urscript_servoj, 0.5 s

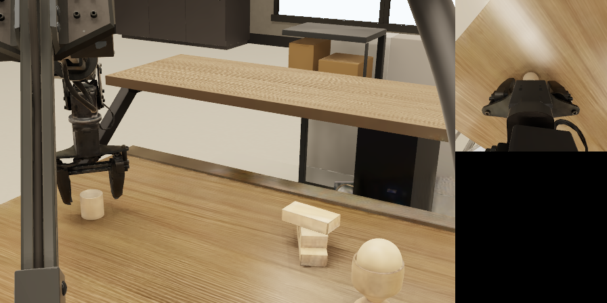R joints 40 41 -24 2 72 -10, 342 280 33, 1 1 -100, 75 -66 0, 51. Camera -192 -234 352, 81 47 -35, 50 -86 0
servoj([0.7000, 0.7099, -0.4199, 0.0283, 1.2495, -0.1780])
rq_move(2)

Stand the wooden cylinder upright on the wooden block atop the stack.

servoj([0.7003, 0.7213, -0.3992, 0.0240, 1.2240, -0.1754])
rq_move(255)
